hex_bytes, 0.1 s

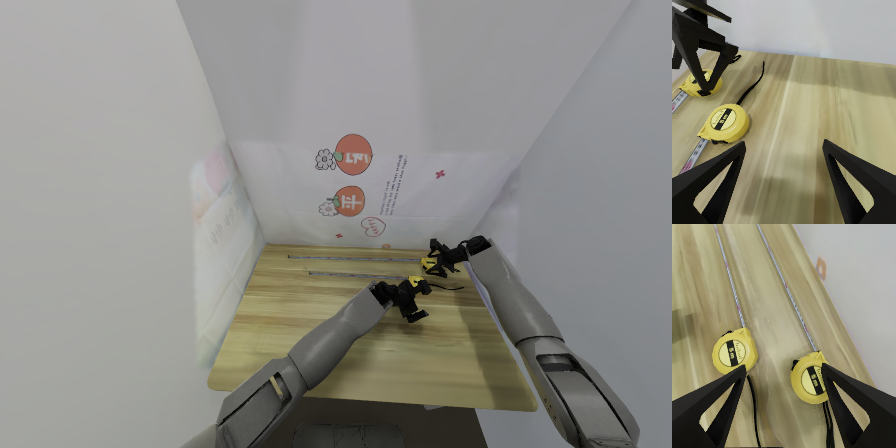R 411 725 506, -53 81 24, 40 -1 92, 89. L 315 730 334, 81 57 12, 15 -1 -99, 89. Base. Camera 800, 0 69 72, 100 0 0

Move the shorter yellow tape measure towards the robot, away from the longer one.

81A7518218008008000047C97717B2800800800029800800800
